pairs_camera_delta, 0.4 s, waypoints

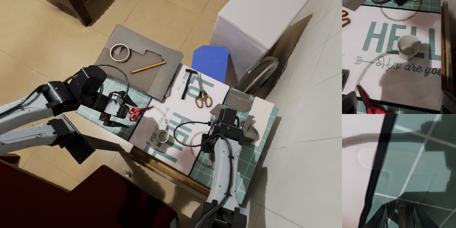R 161 136 790, -1 31 95, 99 13 -3, 27. L -146 5 691, 75 37 55, -30 93 -22, 78. Camera 815, 0 -22 -97

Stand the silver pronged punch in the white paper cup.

R: position x=+0 y=+0 z=+0 grip=-27 | L: position x=+0 y=+0 z=+0 rotation rx=+0.1 ry=+0.1 rz=+0.0 grip=+1
